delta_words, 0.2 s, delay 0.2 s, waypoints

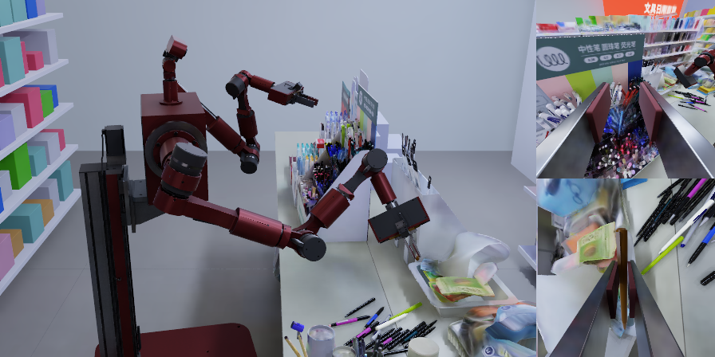R 423 784 1513, 42 79 -44, -88 48 4, 9. L 163 480 2121, 88 24 -40, -41 0 -91, 29. Base. Camera 958, 0 34 94, 100 0 0

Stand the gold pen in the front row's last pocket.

R left 40 up 66 away 173 tipnear 20 ccw 41 tipright 13 close 6 L near 1 tipaway 0 close 1
